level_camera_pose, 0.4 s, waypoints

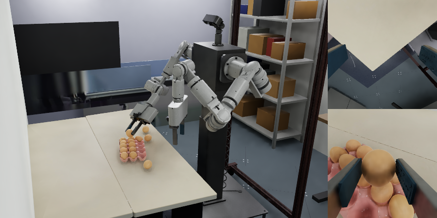R -191 755 1691, -53 58 -62, -75 3 66, 43. L 69 633 1360, 3 100 5, 35 -6 94, 94. Camera 870, 0 34 94, 100 0 0
R452689673447558438425503566043 L517658590503600505535494594094

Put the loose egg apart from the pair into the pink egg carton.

R469691655453545424413492549040
